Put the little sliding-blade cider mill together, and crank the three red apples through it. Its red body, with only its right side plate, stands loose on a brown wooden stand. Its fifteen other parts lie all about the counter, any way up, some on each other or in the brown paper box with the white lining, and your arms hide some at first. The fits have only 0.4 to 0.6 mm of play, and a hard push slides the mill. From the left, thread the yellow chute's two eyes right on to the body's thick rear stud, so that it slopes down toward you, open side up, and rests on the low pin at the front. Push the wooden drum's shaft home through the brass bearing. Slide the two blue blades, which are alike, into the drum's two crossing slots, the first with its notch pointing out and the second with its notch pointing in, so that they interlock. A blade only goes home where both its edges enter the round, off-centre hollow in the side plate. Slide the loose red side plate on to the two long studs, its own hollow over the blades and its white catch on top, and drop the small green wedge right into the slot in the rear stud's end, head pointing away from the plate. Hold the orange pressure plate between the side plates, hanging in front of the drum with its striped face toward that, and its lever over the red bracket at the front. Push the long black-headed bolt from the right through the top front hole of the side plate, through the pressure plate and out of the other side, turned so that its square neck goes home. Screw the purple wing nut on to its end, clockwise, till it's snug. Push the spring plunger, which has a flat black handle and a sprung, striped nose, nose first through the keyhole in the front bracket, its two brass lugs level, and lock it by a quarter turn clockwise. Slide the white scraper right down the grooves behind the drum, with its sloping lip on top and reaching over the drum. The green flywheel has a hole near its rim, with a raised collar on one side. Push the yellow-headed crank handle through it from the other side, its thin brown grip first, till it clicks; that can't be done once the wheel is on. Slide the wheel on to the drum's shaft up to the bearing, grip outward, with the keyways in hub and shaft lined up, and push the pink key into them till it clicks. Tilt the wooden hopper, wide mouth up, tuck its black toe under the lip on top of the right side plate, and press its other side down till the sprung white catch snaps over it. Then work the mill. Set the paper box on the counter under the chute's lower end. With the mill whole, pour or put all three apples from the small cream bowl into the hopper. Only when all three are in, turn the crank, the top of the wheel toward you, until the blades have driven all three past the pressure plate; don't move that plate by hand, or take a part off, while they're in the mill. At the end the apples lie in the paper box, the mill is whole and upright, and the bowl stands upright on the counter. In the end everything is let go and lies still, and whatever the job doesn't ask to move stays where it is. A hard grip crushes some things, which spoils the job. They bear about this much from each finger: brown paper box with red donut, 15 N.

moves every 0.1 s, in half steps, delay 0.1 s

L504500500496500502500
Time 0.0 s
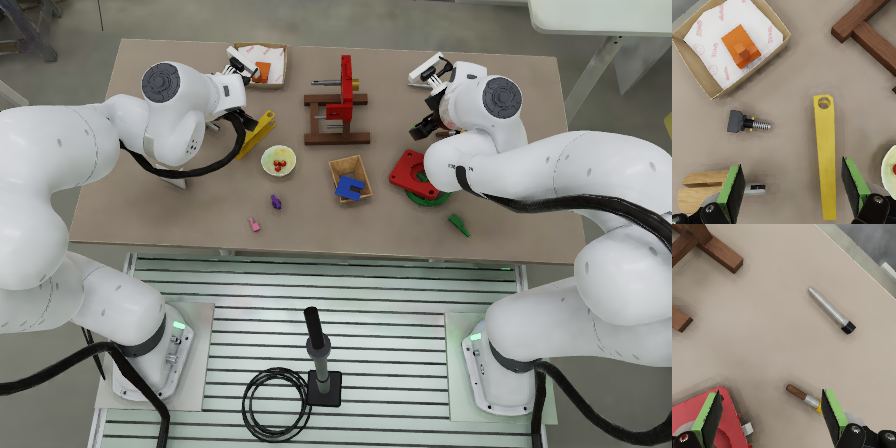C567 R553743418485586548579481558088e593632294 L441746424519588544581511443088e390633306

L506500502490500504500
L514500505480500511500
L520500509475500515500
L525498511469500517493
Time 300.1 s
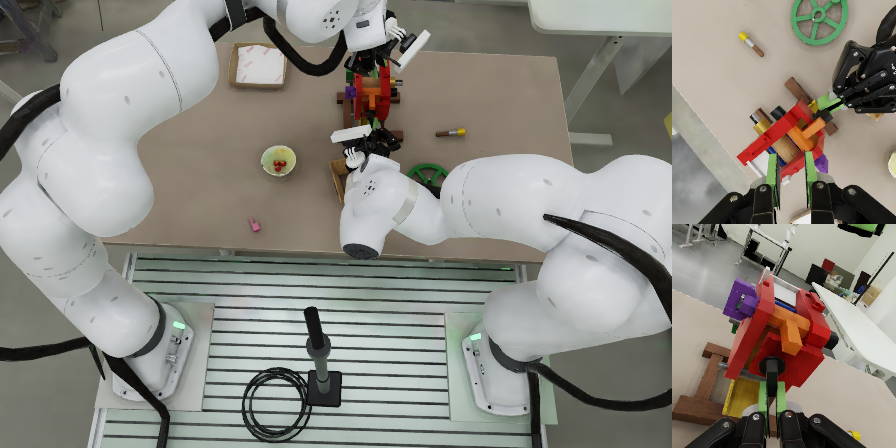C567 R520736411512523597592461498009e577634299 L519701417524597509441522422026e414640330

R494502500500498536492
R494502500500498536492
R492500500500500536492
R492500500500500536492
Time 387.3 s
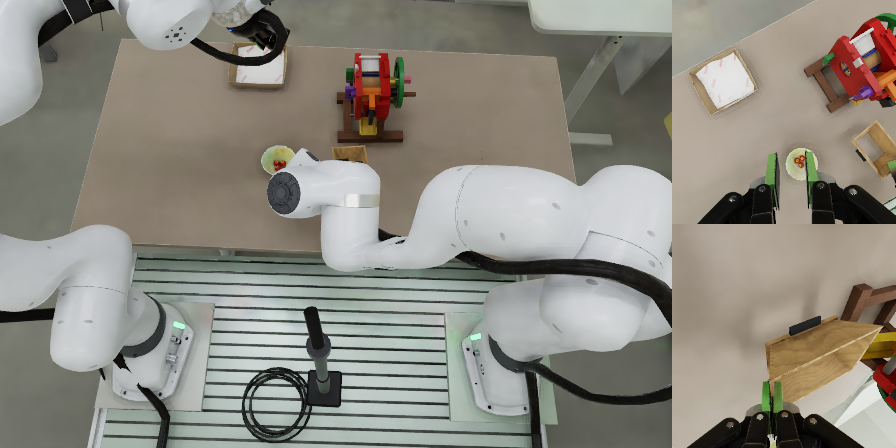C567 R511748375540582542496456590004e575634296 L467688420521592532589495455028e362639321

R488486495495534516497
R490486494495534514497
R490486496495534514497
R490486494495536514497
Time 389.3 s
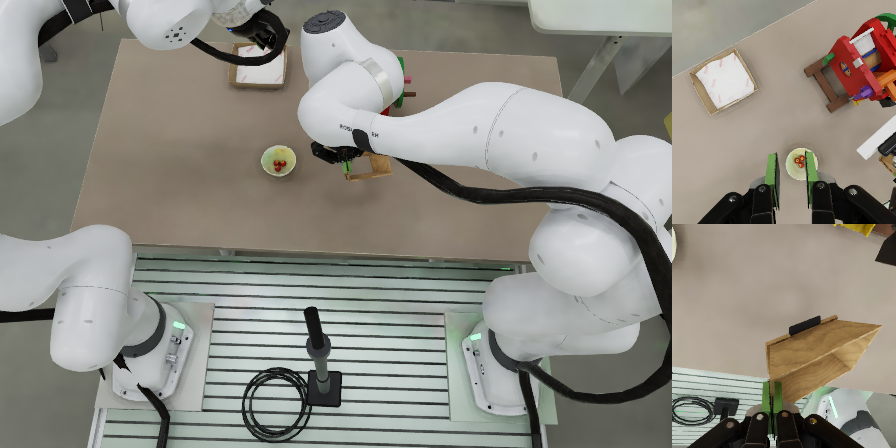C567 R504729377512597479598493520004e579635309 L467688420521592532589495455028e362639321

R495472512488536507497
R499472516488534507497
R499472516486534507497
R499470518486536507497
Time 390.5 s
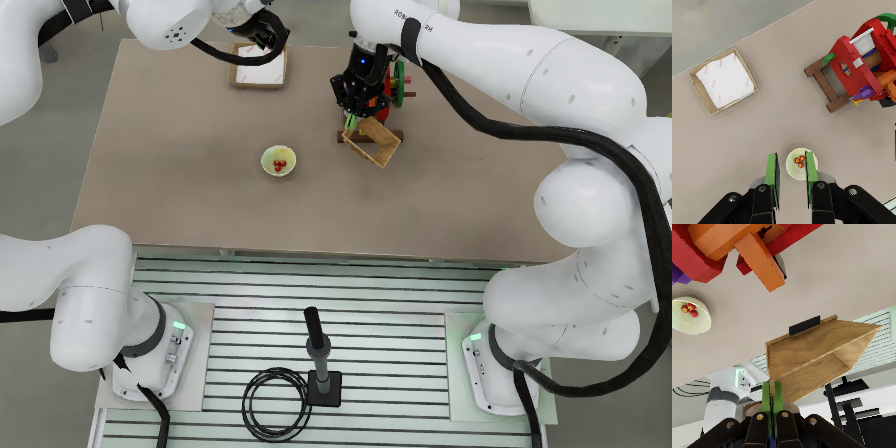C567 R505714393475587458583497445004e585637322 L467688420521592532589495455028e362639321

R506470542482532503497e507510530
R506470546482532505497
R504470548482532505497
R509472554482534505497
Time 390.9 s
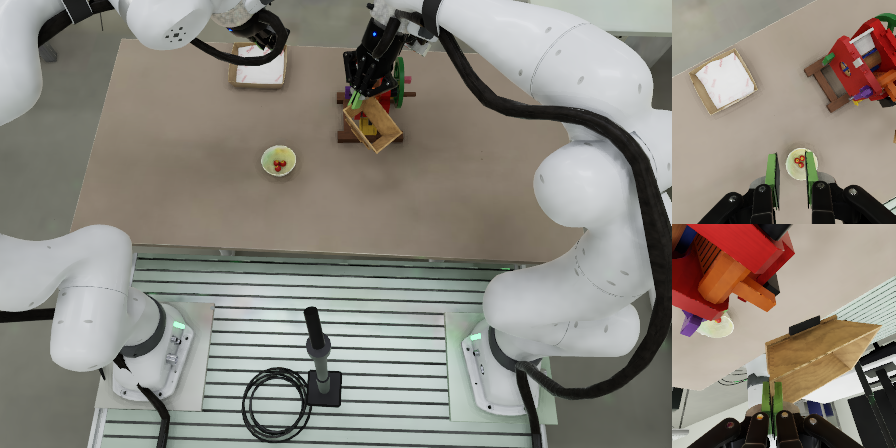C567 R507709403462581455567490426004e588639328 L467688420521592532589495455028e362639321

R511474558482532503497
R509474560482532503497
R507476562482532503497
R509478566482530505497
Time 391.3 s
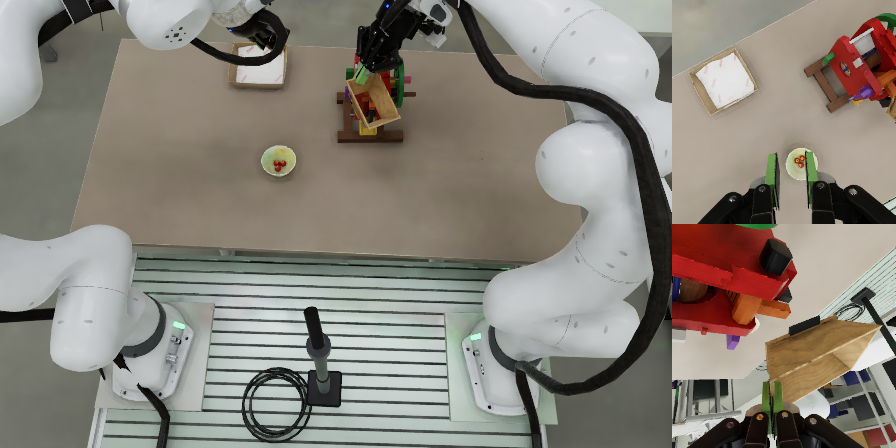C567 R509705415450575456547481414004e591643336 L467688420521592532589495455028e362639321

R506484540488518505497
R504488542488516503497
R505488554484524501497
R503486554488520505497
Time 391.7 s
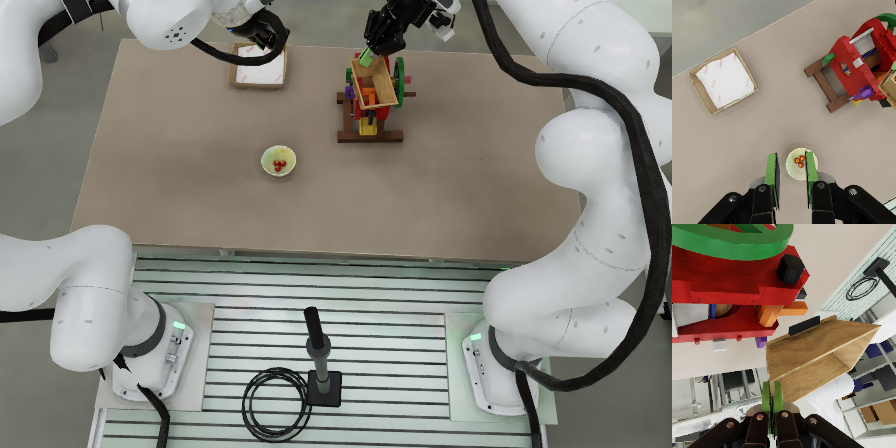C567 R511703426442570458532472409004e594647343 L467688420521592532589495455028e362639321

R506496552488516505497
R500494550488518501497
R501492556488518503497
R502498536492510502497
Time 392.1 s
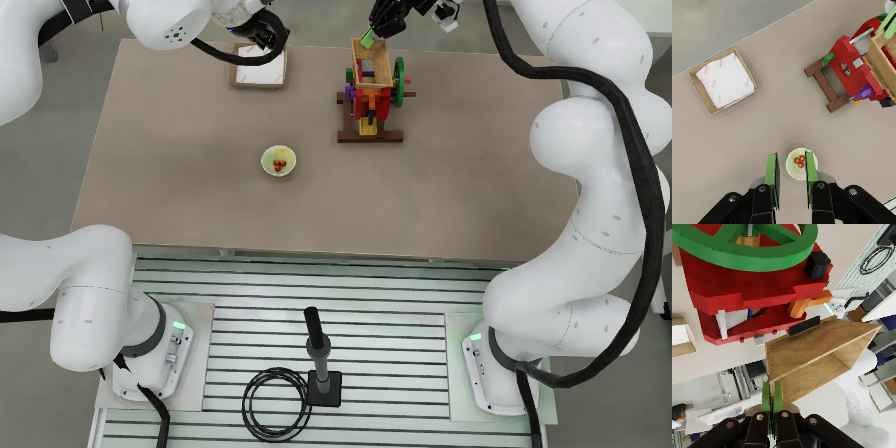C567 R513703438435565461519464409004e595653351 L467688420521592532589495455028e362639321

R501498522494506502497
R499498520496506500497
R501504522496506502497
R503506520496506502497
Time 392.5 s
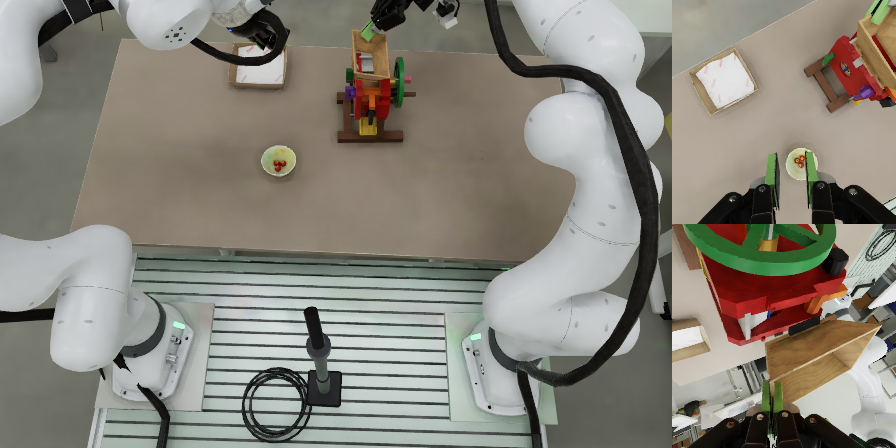C567 R513705443433563462514460409004e595658355 L467688420521592532589495455028e362639321

R503500514
R498494510498502500497
R500500506
R502506502
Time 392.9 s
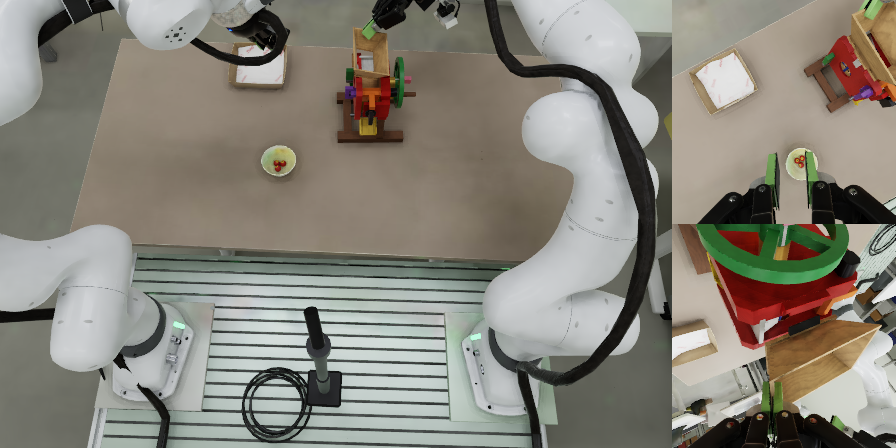C567 R514707446432562462511458410004e595660357 L467688420521592532589495455028e362639321

R506508500
hold
hold
R500492500
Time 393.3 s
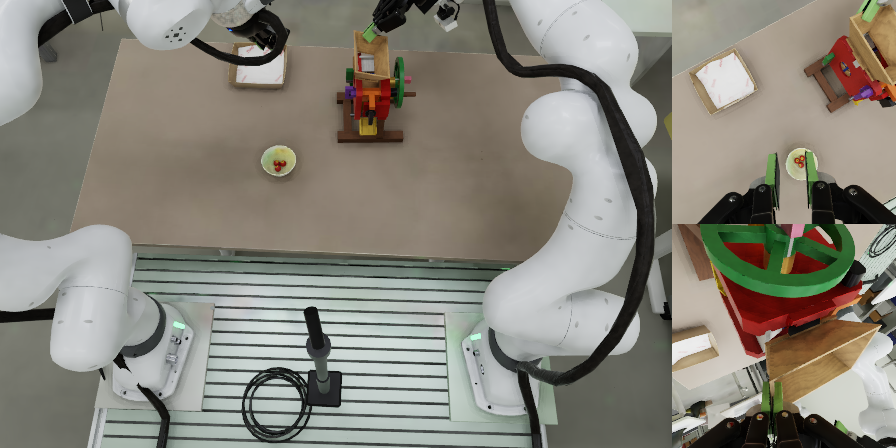C567 R514709446432562462512457410004e596661358 L467688420521592532589495455028e362639321

R500492500
R500494500
hold
hold
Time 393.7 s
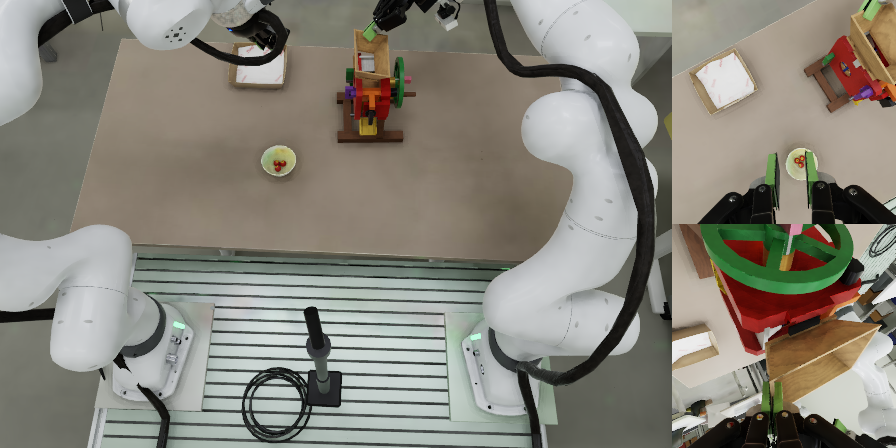C567 R514708446432562462512458410004e596661358 L467688420521592532589495455028e362639321

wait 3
R500502500
R502504500498500500497
R502504500
R504506500496500498497
R506506500496500496497
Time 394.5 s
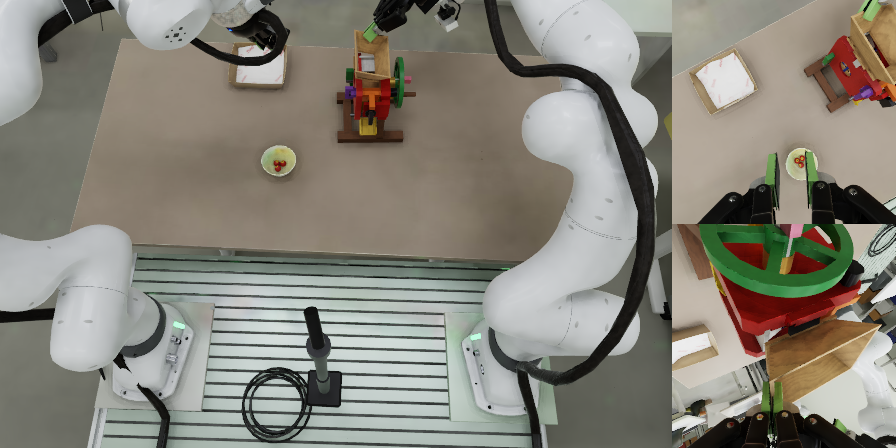C567 R515709446431562461512457411004e596661358 L467688420521592532589495455028e362639321

R508506500498498492497
R508508502501498488497
R506504502501500488497
R504504502500500490497
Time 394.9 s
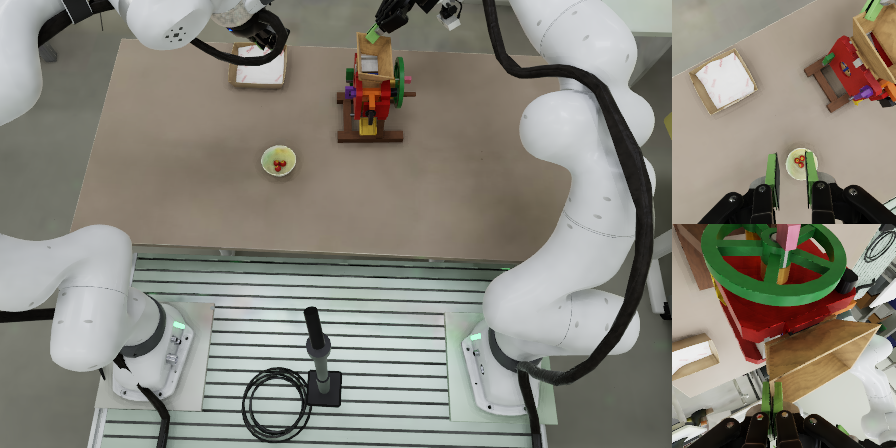C567 R516710446436565460509455411004e595662359 L467688420521592532589495455028e362639321

R506504502
hold
hold
hold
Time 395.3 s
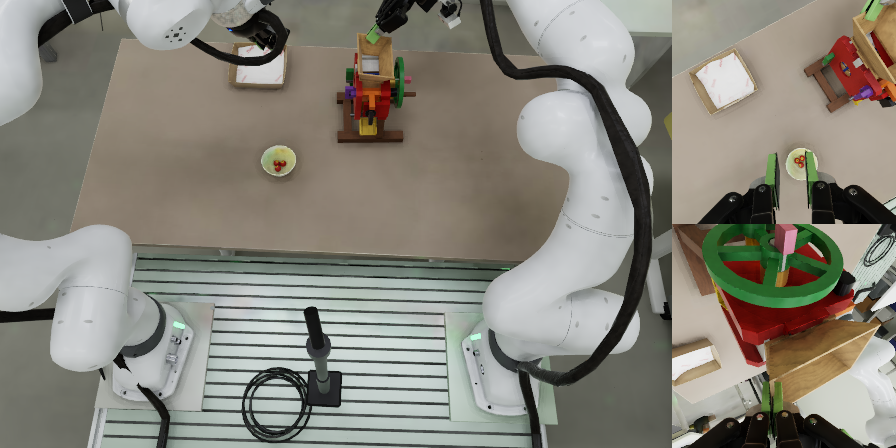C567 R516710446437566460509455411004e594662359 L467688420521592532589495455028e362639321

hold
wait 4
R500502500
R498502500500500496497
R496504500500500490497
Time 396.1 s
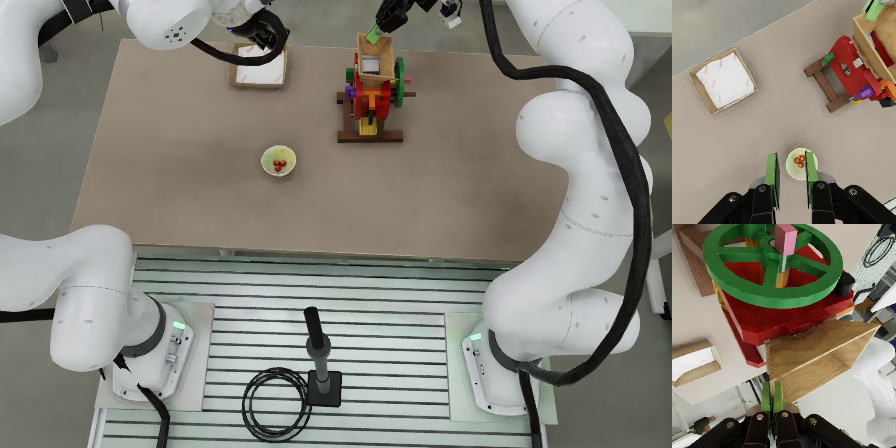C567 R516710446438567460508455411004e594663359 L467688420521592532589495455028e362639321

R494506500499500486497
R494506500499500484497
R496506500499500484497
R496506500499500486497
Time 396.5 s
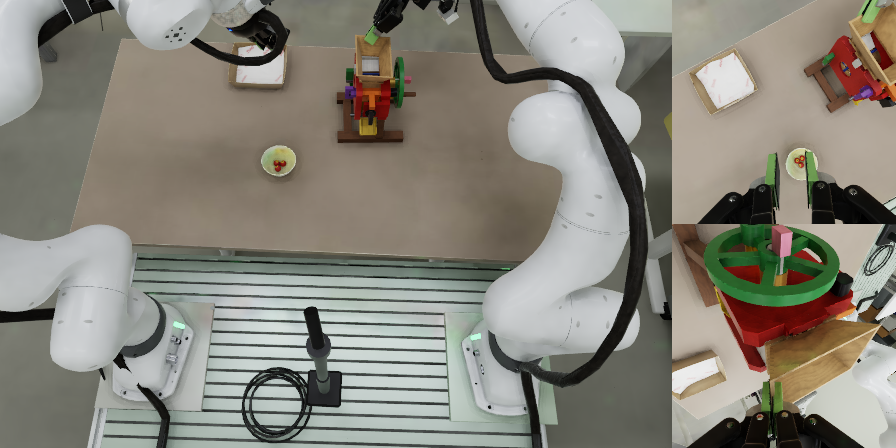C567 R516712446446574460503454411004e591664360 L467688420521592532589495455028e362639321

R496504500499500488497
R496504500500500492497
R496502500
hold
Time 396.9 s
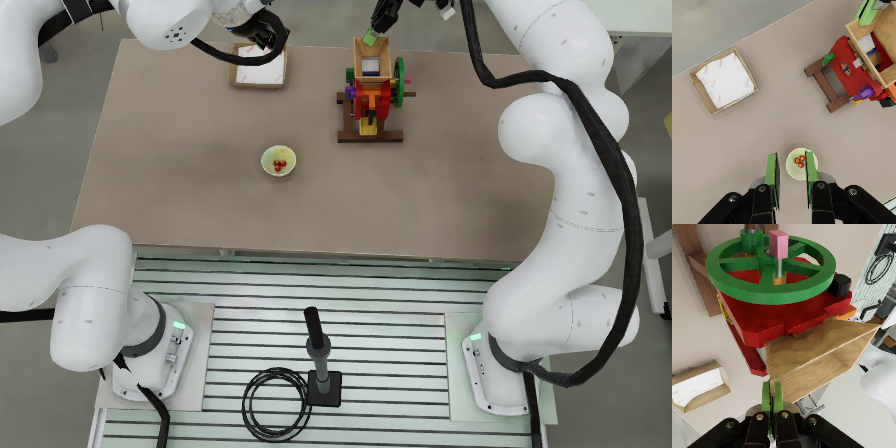C567 R515712446451577460500454411004e588665361 L467688420521592532589495455028e362639321

hold
hold
hold
R498502500500502498516 L498516496498496500500
R498502500500500498516 L494530490496494498500
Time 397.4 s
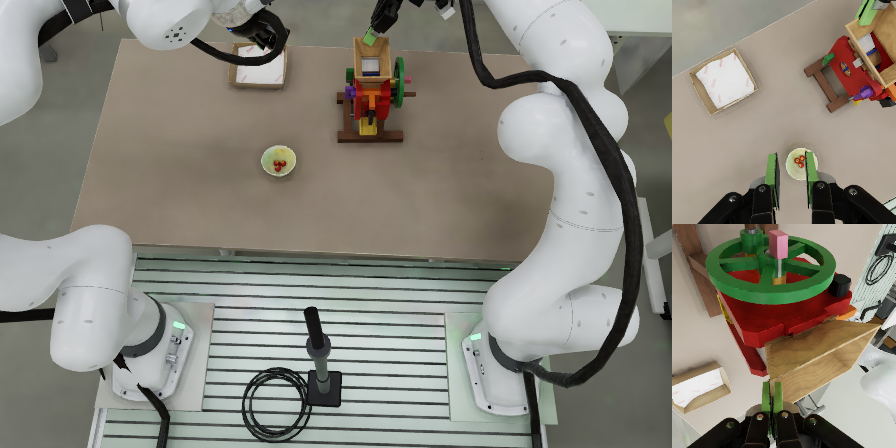C567 R515712446451577460500454411005e588666361 L467688420521592532590495456028e361639320

R498502500500500500514 L489552480494490496500
R502496498 L485560477494488494500
R504494498 L483564477496488494500
R502496496 L485562477496488494500
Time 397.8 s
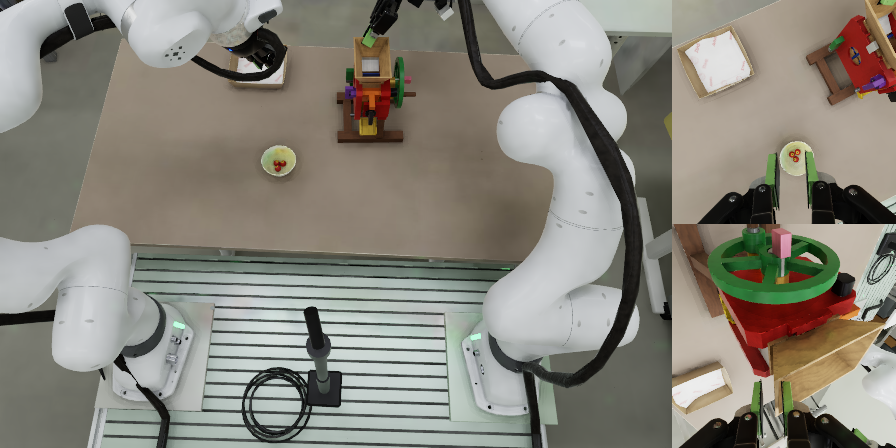C567 R515712446450577460500454411019e588666361 L464700415521593529593490463028e358640319

L485564477496486494500
L485566475496486494500e493500476
L491542484498492496500e499498482
R502498502 L491542482496492496493
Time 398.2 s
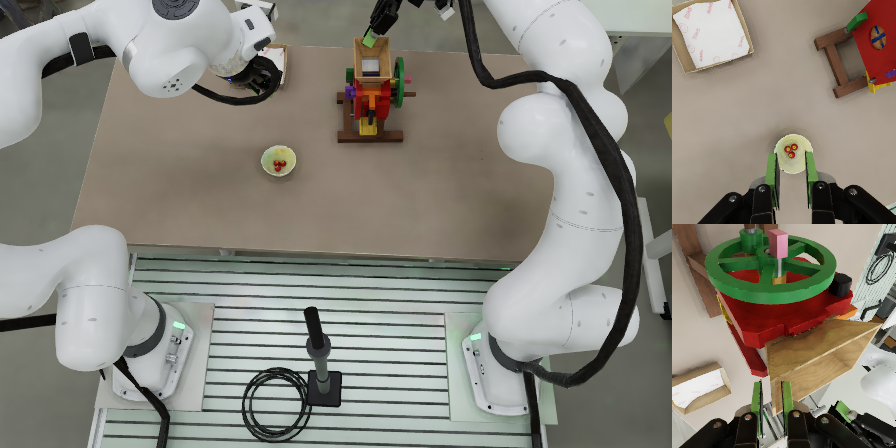C567 R515712446451577460500454411019e588666361 L461711411522594527595486471028e355641316

R502496502 L489550480494488496493
R502494502 L485570475494486494495
R502496502 L489544484498492496500
R506490506 L489540486498492496500
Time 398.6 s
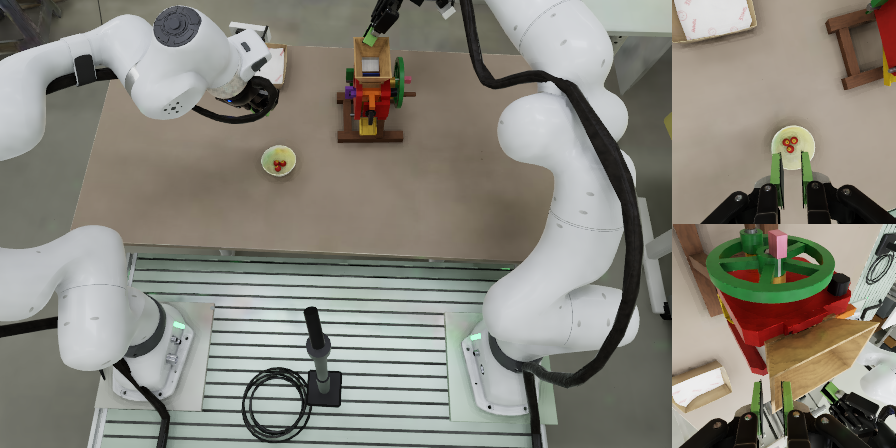C567 R515711446450577460500454411019e588666362 L459723406523594525596482480021e355641314

R512484509 L487550483494488496500
R515476513 L483572475494486494500
R508486510 L489546486498492496500e509494488
R506490508 L491540486498492496500e513492487
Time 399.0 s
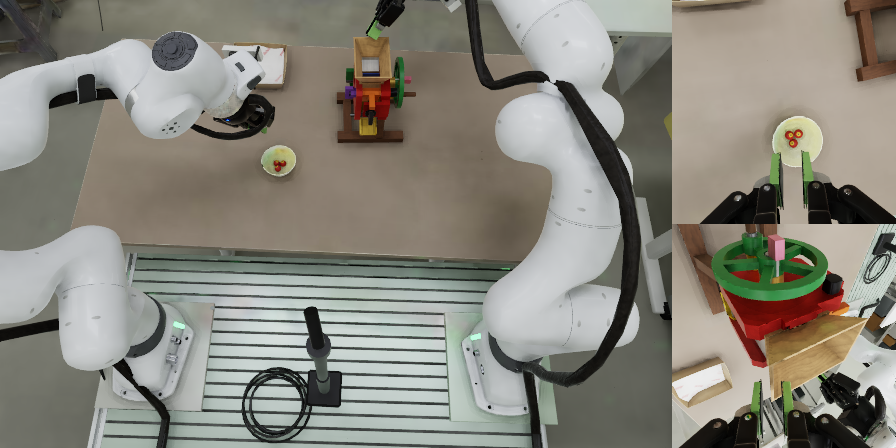C567 R518708448450577460500454411019e588668363 L456733402524594523597479487021e354641313

R508490508 L489546484496488498500
R512484509 L489556480496490496500
R508490508 L491542486498492496500
R504496506 L494524494498494498500
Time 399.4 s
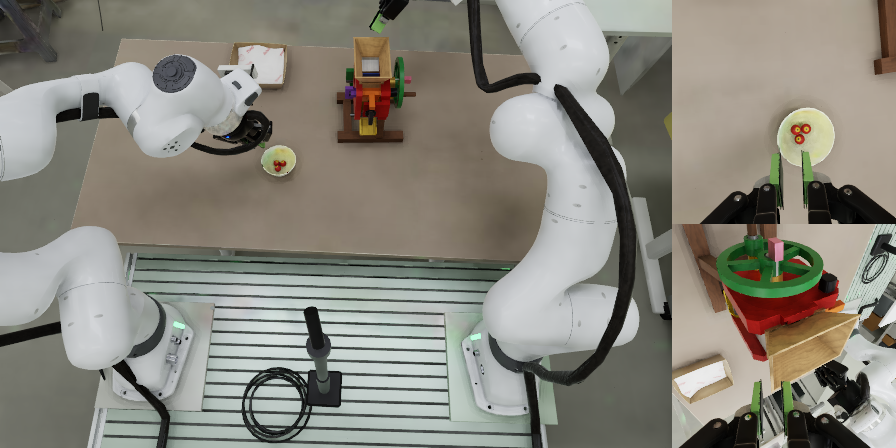C567 R519705449450577460500454411019e587672365 L454742399524595522597476494021e356640311

L494520494498496498500
L496520496498496498500
L494522494
L496518496500496500500
